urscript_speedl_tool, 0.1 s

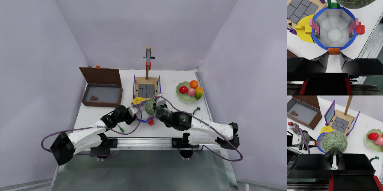R 94 708 315, -32 49 81, 92 -6 40, 9. L -60 875 310, 70 59 41, 51 0 -86, 40. Camera 973, 1 87 50, 100 -2 0

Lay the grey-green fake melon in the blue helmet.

speedl(in_tool([-0.014, -0.061, 0.030, 0.15, 0.09, -0.06]), a=5) # right
rq_move(255) # right
speedl(in_tool([0.000, 0.000, 0.000, 0.00, 0.00, 0.00]), a=5) # left
rq_move(255) # left
